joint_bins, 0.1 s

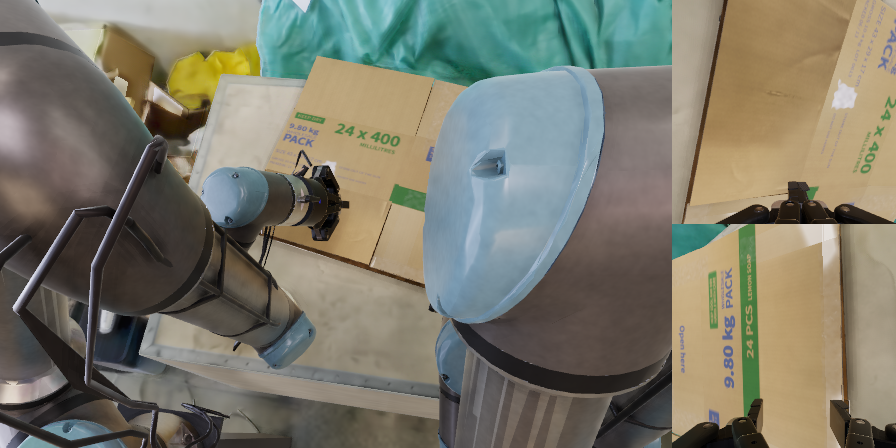R joints 97 -58 162 -227 -101 -72, 341 -156 129, 55 -13 -82, -80 21 -57, 58. L joints 51 -58 143 -207 -90 51, 458 78 111, 41 -34 -85, 91 8 41, 1. Camera 86 -29 889, 39 13 -91, 14 -99 -8

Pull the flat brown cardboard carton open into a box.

128 143 124 117 128 128 167 128 128 128 128 128 127 0
